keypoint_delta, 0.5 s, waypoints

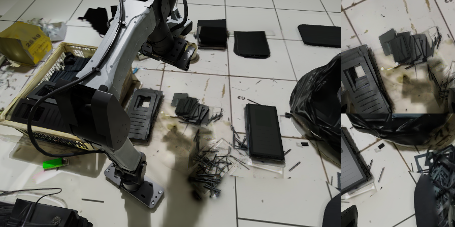R 461 425 209, 26 90 36, 80 0 -60, 89. L 4 438 496, 25 92 31, 84 -5 -54, 94. Camera 717, 0 82 58, 100 0 0

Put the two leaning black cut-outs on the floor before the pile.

R507570583558509471487501451 L530577551494501475498522443
